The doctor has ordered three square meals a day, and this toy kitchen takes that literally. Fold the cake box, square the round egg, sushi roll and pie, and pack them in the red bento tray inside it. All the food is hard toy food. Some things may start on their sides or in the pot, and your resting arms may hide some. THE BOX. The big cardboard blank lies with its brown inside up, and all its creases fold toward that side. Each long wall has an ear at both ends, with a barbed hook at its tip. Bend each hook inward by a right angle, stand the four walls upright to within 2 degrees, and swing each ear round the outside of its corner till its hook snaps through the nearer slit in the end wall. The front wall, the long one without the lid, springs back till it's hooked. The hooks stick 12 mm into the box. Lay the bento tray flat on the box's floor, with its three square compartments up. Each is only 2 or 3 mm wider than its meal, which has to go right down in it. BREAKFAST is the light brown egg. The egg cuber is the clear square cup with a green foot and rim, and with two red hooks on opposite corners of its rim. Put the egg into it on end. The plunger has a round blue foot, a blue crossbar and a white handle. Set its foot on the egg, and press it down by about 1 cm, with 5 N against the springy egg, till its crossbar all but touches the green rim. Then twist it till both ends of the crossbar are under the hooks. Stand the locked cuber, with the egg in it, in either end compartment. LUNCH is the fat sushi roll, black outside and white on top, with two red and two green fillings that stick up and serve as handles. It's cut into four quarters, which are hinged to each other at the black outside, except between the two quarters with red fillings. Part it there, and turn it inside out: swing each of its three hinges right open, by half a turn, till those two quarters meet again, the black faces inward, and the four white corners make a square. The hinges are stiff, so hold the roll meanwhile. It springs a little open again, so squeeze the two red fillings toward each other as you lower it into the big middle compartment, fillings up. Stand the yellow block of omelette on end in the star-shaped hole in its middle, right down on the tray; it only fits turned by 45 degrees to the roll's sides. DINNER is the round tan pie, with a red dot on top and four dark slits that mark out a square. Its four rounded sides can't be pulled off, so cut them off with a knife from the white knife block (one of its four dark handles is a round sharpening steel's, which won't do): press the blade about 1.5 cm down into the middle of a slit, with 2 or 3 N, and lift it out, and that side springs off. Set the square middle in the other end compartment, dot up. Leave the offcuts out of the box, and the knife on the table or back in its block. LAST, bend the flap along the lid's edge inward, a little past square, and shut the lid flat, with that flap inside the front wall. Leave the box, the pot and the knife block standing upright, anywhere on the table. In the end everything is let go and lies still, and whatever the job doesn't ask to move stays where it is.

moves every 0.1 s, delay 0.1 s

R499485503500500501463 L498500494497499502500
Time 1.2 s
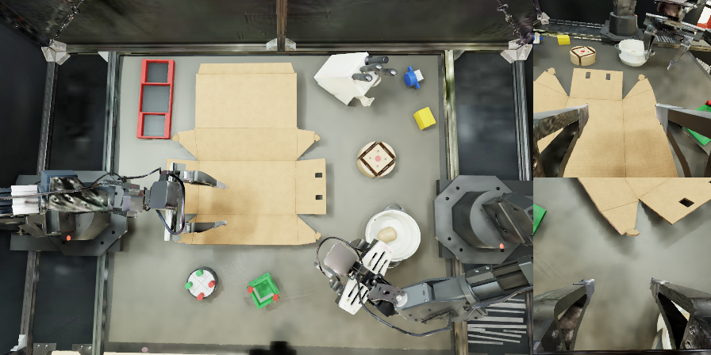C584 R535700227467591525444503417065 L474679254592538491504513599065

R498471506500501503463 L496499488493499505500
R496458508500502504476 L495496484491499506500
R494463506499502505494 L497494488494499504500
R497471517500502504500 L498494488494498504500
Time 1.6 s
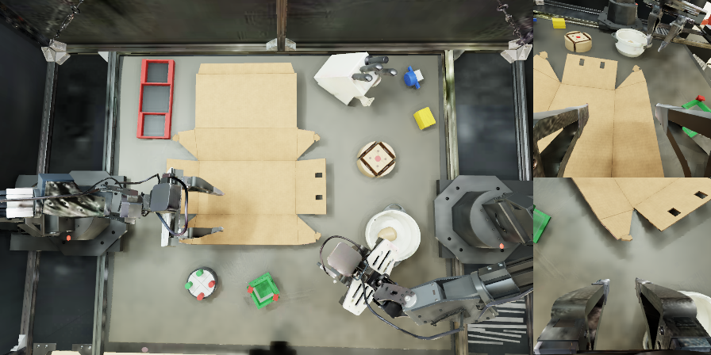C584 R535691229466590527444503417028 L471681250589545489501522598065

R500478529501502504500 L497495485492497506500
R502480538502503504500 L496496482490497507500
R504487542503503504500 L495497482491497508500
R503492543503502504500 L495497482491497508500
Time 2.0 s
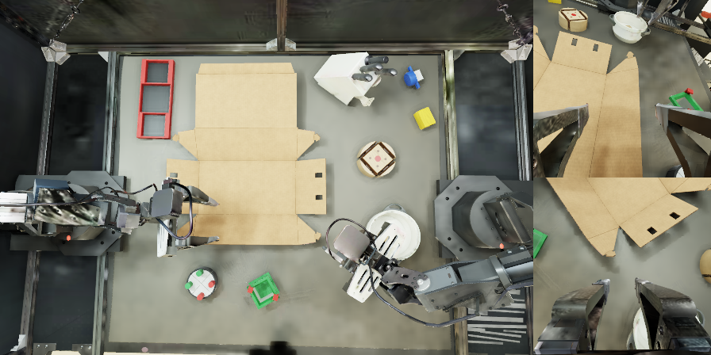C584 R536685240463588529442503418028 L468683245583554488493532595065

R502495542503502504500 L496497482492497508500
R502497542502502504500 L496499481492496510500
R502497543502502504500 L495501480493495511500
R502498543503502504500 L495503481494495511500
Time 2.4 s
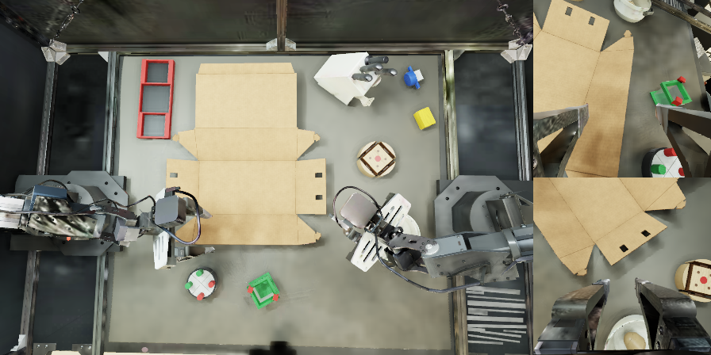C584 R537684254460586532441503419028 L464686238575565486483540590065

R502498543503502504500 L495503481496496511500
R502498542503502504500 L495502481497495511500
R502498542502502505500 L495501481496494511500
R501499541502502504500 L496500481497494511500
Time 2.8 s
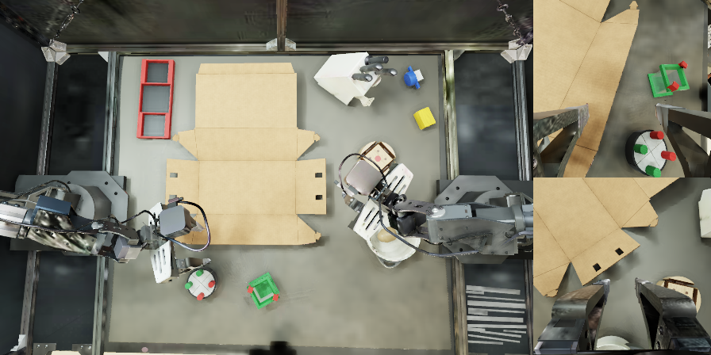C584 R538684269457583536439504420028 L460689231565575487470540587065

R502501542502502503500 L495501481498493511500
R502503540502502503500 L495501480499493511500
R501502541502502504500 L495500480501493510500
R499498541501502505500 L496499481501493509500
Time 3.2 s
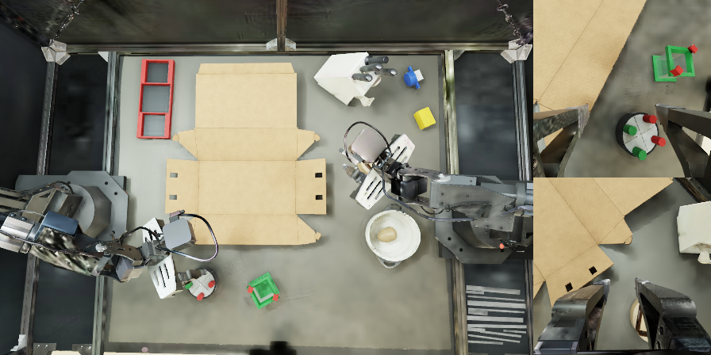C584 R539685284455580540438504421028 L457692225553584492456536583065

R498497542501502505500 L495500481502492509500
R497497529501503504500 L499498488501495505500
R496495529501503504500 L498498487503495505500
R496495533502501505500 L498499485504492506500
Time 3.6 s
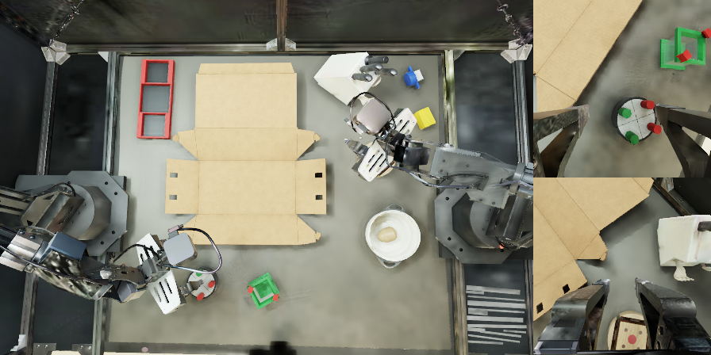C584 R539685295453578542438504422028 L454693221545589498447529580065

R498495543502502505500 L495500481505491508500
R498495531501503505500 L499497487503495504500
R499504513500503503500 L498498485505492505500
R499510501 L495500482507489506500
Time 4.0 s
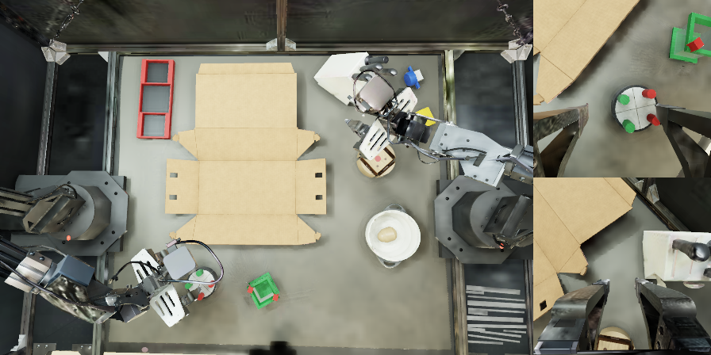C584 R540685306452575544436504423028 L452695216536593507437519575065

R501511499 L496499483506492505500
R500506498 L496500486506492504500
R499502499 L497500489507491503500
L495501489507492503500
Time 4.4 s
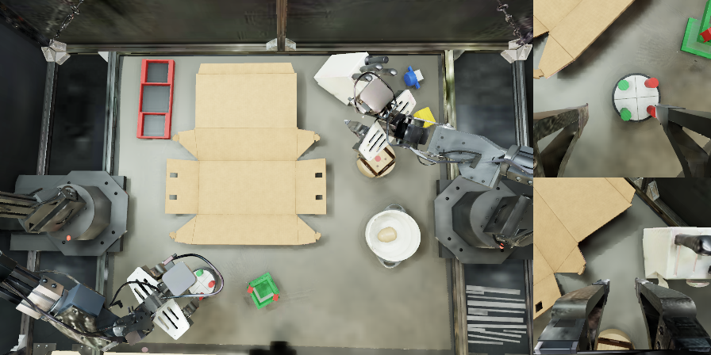C584 R541688305452575545436504424028 L448697211527594519428506569065

R498500499 L496499489506494502500
R498500499 L500497493503496500500
L502495496
L504494497
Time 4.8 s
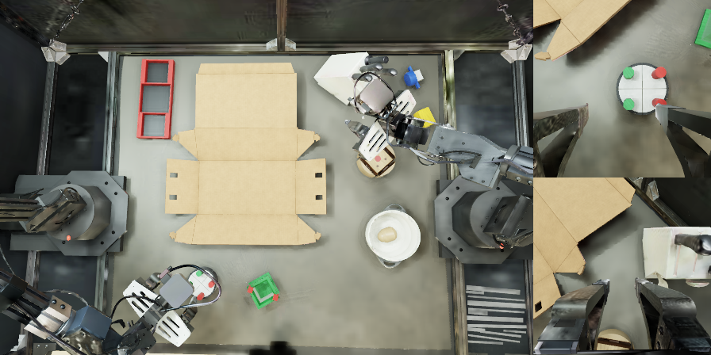C584 R541688305451575545436504424028 L446699209522594526425500566065

L505493498
L505493497
L503498499
L502502500
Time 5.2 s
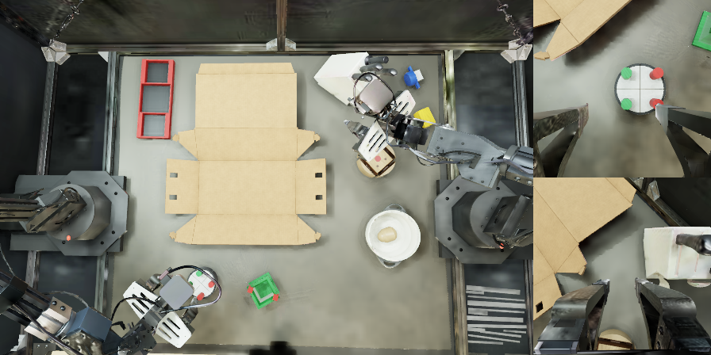C584 R541688305451575545436503424028 L447698209523594526424501565065

L500504501
L499506502
L498508504
L497509504
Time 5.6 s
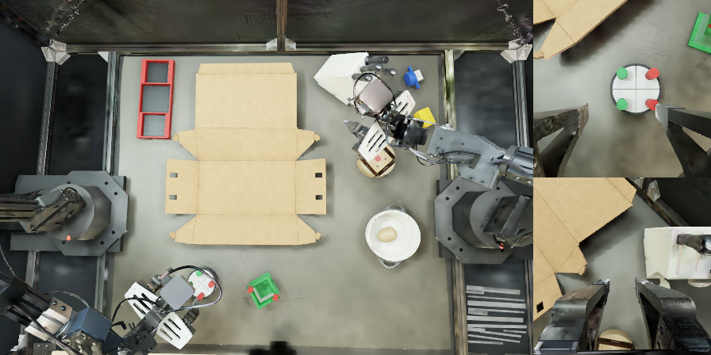C584 R541688305451575544436503424028 L448699208525594525424503565065

L497507505
L497505504
L497504504
L497503504
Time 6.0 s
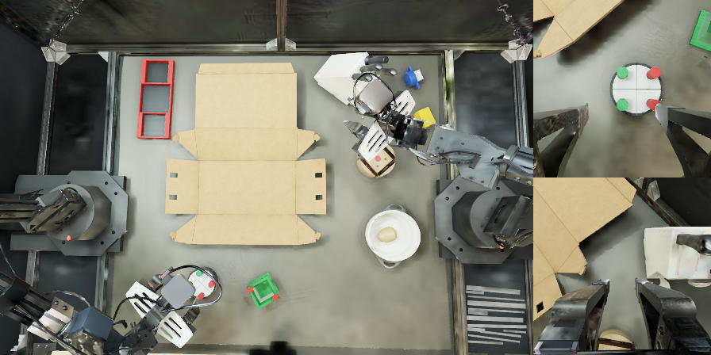C584 R541688305451575544436503424028 L447700209524594525424503565065

L498503503
L499501502
hold
hold
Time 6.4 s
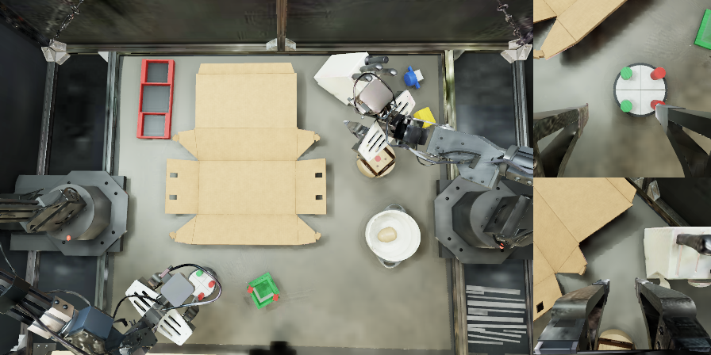C584 R541688305451575544436503424028 L447701209524594525424502565065

hold
L509498493499500499500
L518495487
L518493487498500498500
L515494490
L513495492
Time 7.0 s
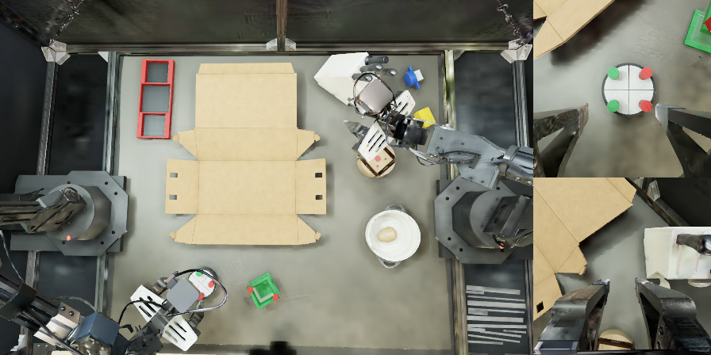C584 R541688305451575544436503424028 L450700206525594525424503565065

L508502496
L505507499
L503510501500499500500
L500510503
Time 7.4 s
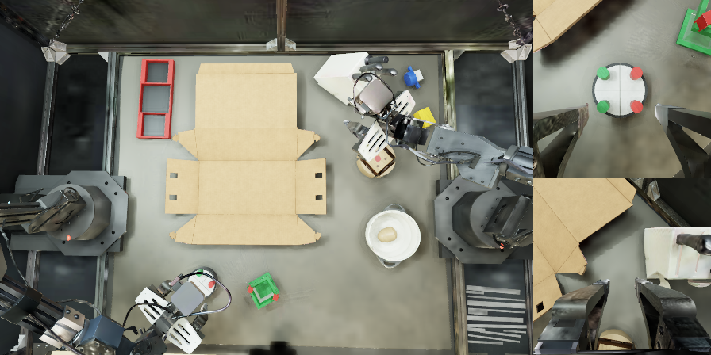C584 R541688305451575544436503424028 L452702205525594524424503565065

L500507503
L500506502
L501507502
L501508502
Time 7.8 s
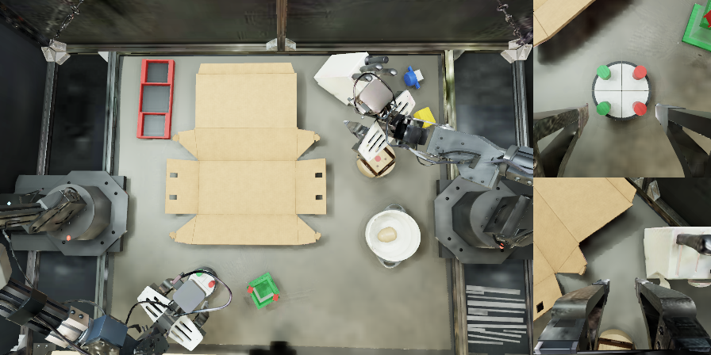C584 R541688305451575544436503424028 L452705205525594525424503565065

L501508502
L501505502
L501502501
L501500502
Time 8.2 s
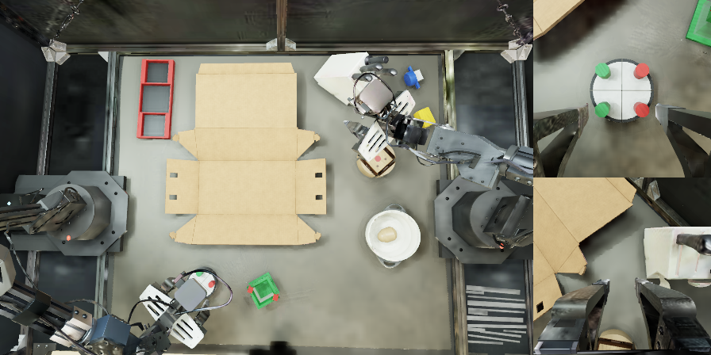C584 R541688305451575544436503424028 L452707205525594525424503565065

L501500502
hold
hold
hold
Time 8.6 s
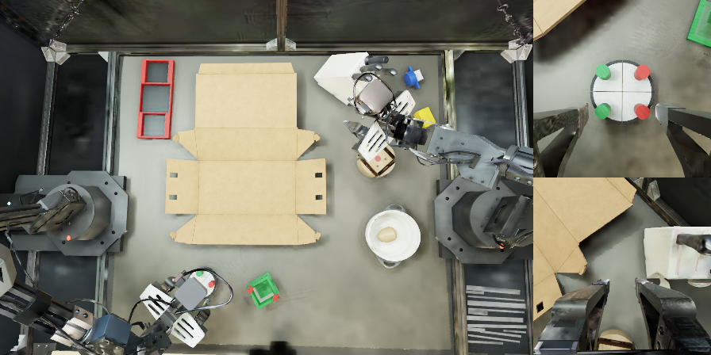C584 R541688305451575544435503424028 L452707206525594525424503565065

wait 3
L500500500500500500470
L500500499500500500470
L501500500500500500482
L500500500500500500486
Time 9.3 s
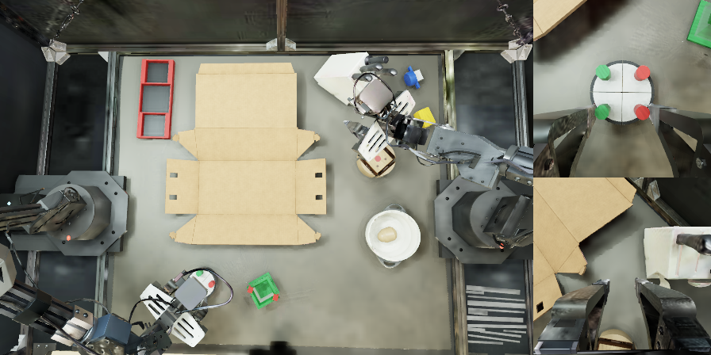C584 R541688305451575544435503424028 L452707206525594525424503565050

L500499499500500500486
L500500500500500500486
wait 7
L501478501497501498490
L502456502493503496490
L507447512489509495490
L512450523488514496490
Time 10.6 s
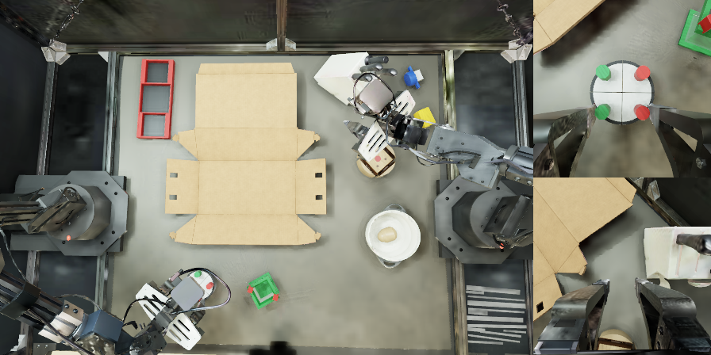C584 R541688305451575544435503424028 L452697207528594518428508569050

L515467533491514497490
L515481537494512498490
L515489537496511499490
L511493525497507499490
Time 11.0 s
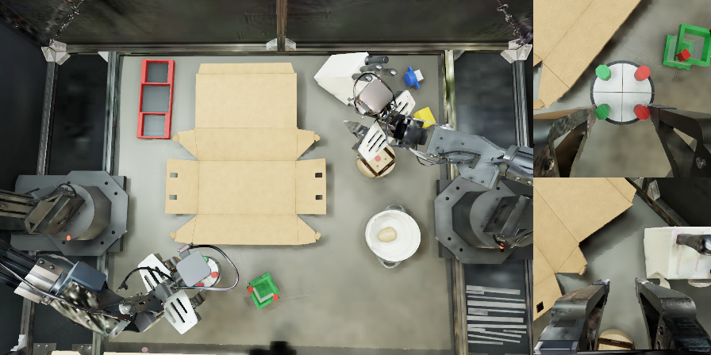C584 R541688305451575544435503424028 L458689219530595506441514579050

L512495526498506498490
L513497528499509498490
L516497536499510497490
L512497527499506497490
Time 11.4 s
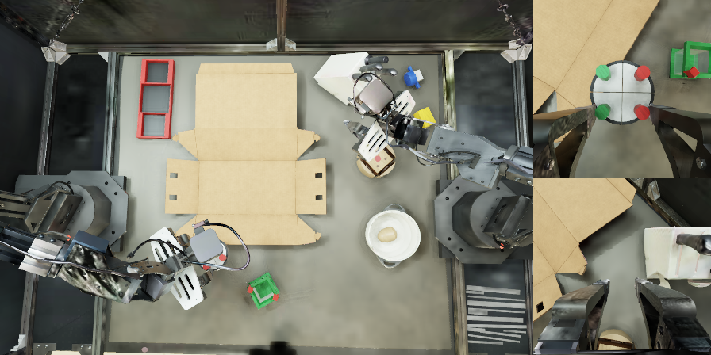C584 R541688305451575544436503424028 L462688230531595502450515585050

L512497526500506496490
L514496528501509495490
L517496536501511495490
L513497527500506496490
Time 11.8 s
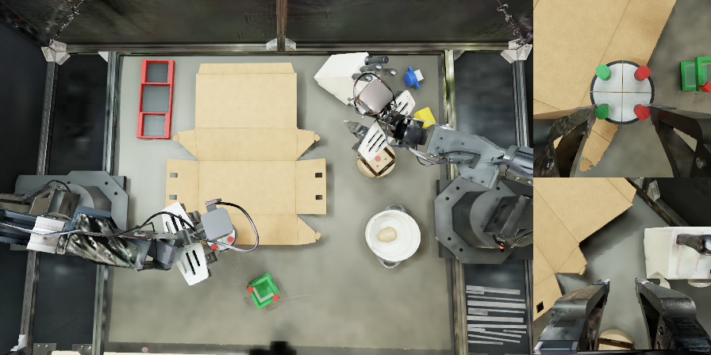C584 R541688305451575544436503424028 L466688240534594499461515591050

L515496526502506495490
L518497527503510494490
L521498535504511494490
L519498528503506495490
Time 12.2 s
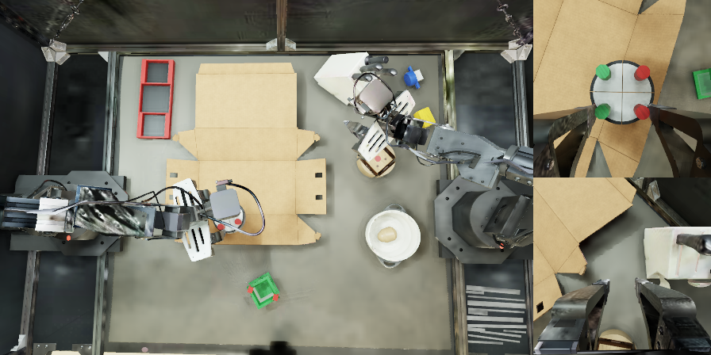C584 R541688305451575544436503424028 L470689251538593498472513595050

L519501526504507495490
L521505527506512496490
L521507533506512496490
L518514526504510498490
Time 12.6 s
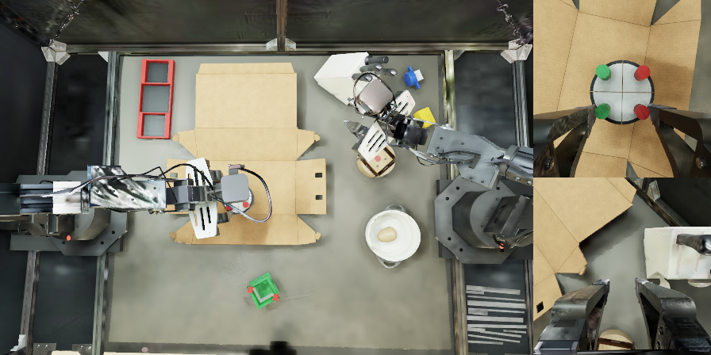C584 R541688305451575544436503424028 L474692261539592499485507599050

L514519517503509500490
L512519509503509501490
L511516507502508501490
L509512504501504499490
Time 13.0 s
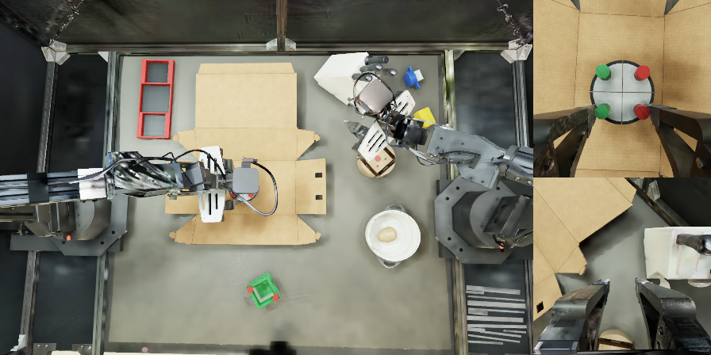C584 R541688305451575544436503424028 L476700265535594498497503600050

L507508502
L505506501
L501507499500500500490
L500508499
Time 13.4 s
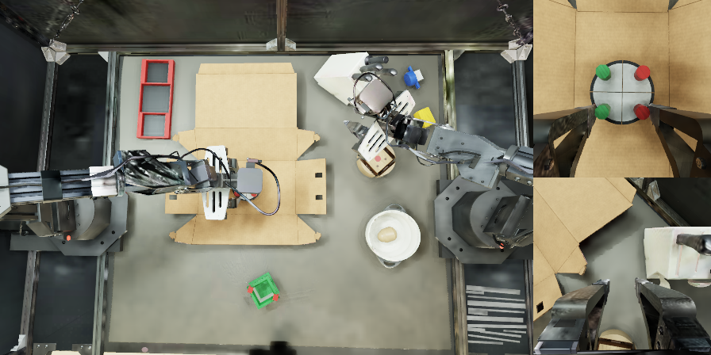C584 R541688305451575544436503424028 L477703266536593498498503600050

L500507499
L502506500
L503506500
L503504499
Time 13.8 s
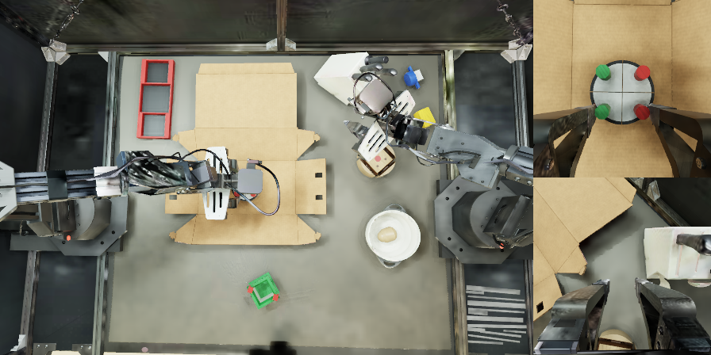C584 R541688305451575544436503424028 L477706266535594498498503600050

L502502499
hold
hold
hold
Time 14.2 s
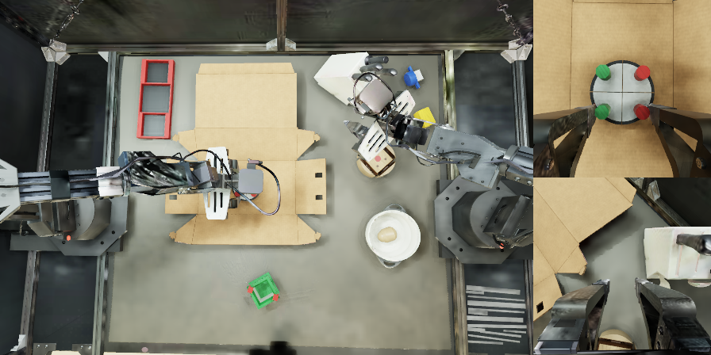C584 R541688305451575544436503424028 L477706266535594498498503600050

hold
hold
hold
hold
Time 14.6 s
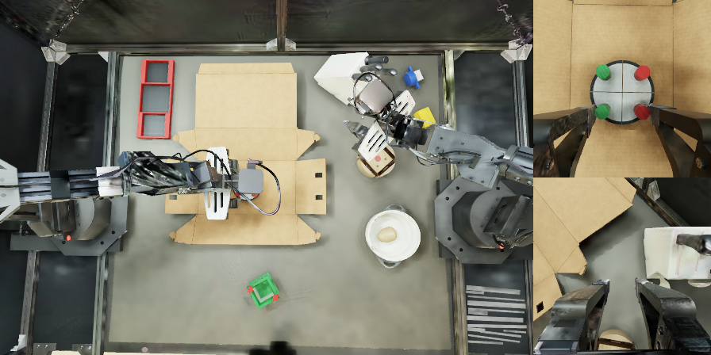C584 R541688305451575544436503424028 L477706266536593498498503600050

L500500500500500499514
L500500500500500499513
L500500500500500499510
hold
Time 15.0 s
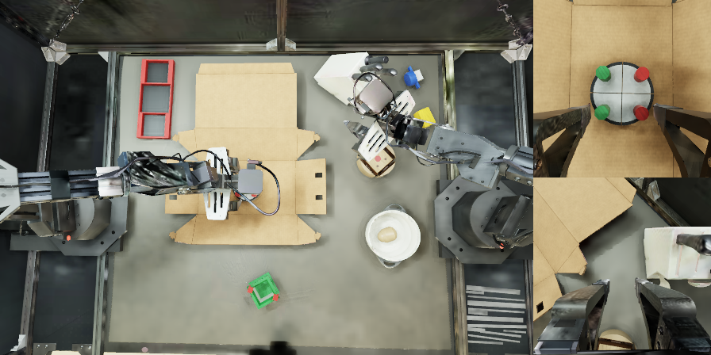C584 R541688305451575544436503424028 L477706266536593498498503600062

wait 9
R485498498498498506500 L503489501
R470496494496497511500 L505479501500500498500
R461493494495497514500 L508472502501500497500
R457494492496497514500 L508472502500499496500
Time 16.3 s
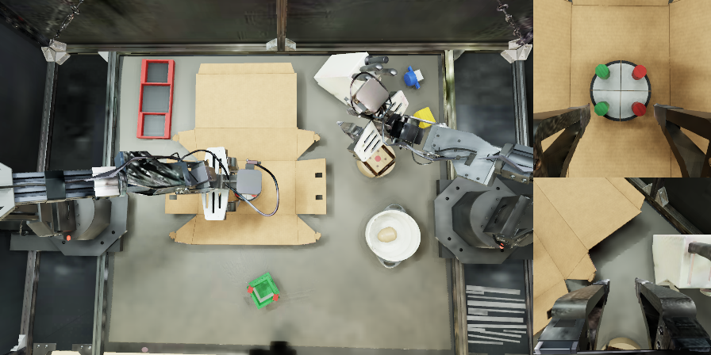C584 R533687304443572540438495422028 L477703266537593498499503600062

R456496490496498515500 L507475501499498496500
R456497489497499514500 L505477501498497495500
R466498491498499511500 L505480501499497496500
R470497491499499509500 L503488501497495494500
